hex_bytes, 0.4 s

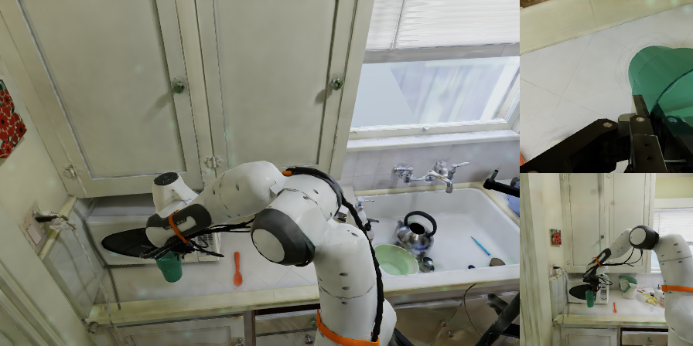R -279 903 701, -5 100 1, -98 -5 20, 5. Camera 1077, 0 61 79, 100 0 0

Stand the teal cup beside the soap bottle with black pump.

73054E7977FF7FE807FFB
